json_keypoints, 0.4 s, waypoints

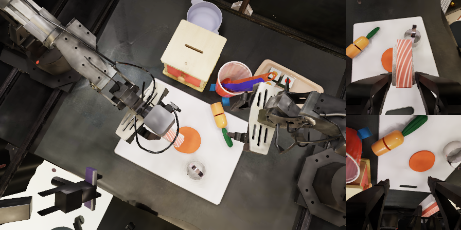R 13 -108 157, -8 30 -95, -97 -22 1, 57. L -81 46 136, -12 -60 -79, -99 17 2, 35. Camera -137 -9 707, 18 8 -98, 43 -90 0
{"right": {"points": [22.4, -143.6, 270.9, 51.1, -99.1, 156.4, -24.3, -116.3, 157.0]}, "left": {"points": [-66.2, 117.7, 231.3, -107.4, 50.4, 136.9, -53.7, 41.3, 135.7]}}

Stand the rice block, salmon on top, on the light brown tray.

{"right": {"points": [9.9, -110.3, 285.5, 36.1, -57.9, 173.8, -38.8, -78.2, 173.7]}, "left": {"points": [-48.6, 94.7, 227.0, -52.2, 18.1, 134.2, -32.2, 19.7, 134.3]}}
